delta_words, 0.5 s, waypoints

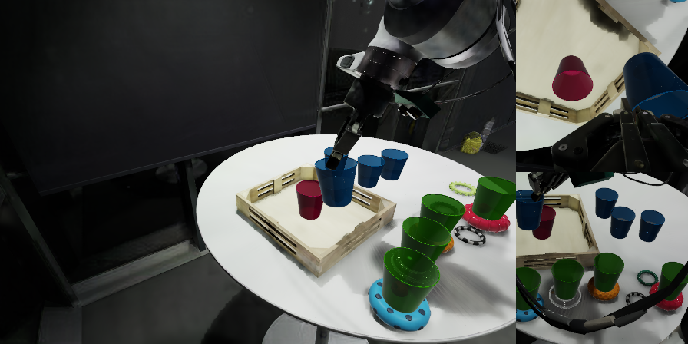R 147 252 479, -40 91 -11, -25 -23 -94, 6. Camera 448, -2 49 87, 100 4 0

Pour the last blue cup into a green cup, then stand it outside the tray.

R right 86 up 20 near 59 tipnear 3 cw 17 tipright 7 close 6
